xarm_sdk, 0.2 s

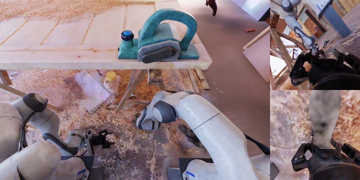R 377 -127 28, -6 3 -100, 98 -16 -6, 76. L 207 173 239, 12 -99 8, -69 -14 -71, 88. Camera 58 -1 1151, 55 1 -84, 1 -100 -1
right.set_servo_cartesian([376.9, -126.6, 28.2, -176.3, -1.4, 80.6])
right.set_gripper_position(736)
left.set_servo_cartesian([207.0, 173.2, 239.1, -83.4, -44.7, -177.6])
left.set_gripper_position(850)

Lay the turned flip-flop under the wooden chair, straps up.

right.set_servo_cartesian([359.1, -113.1, 52.0, -168.5, -3.3, 70.3])
right.set_gripper_position(346)
left.set_servo_cartesian([207.0, 173.2, 239.1, -83.5, -44.7, -177.5])
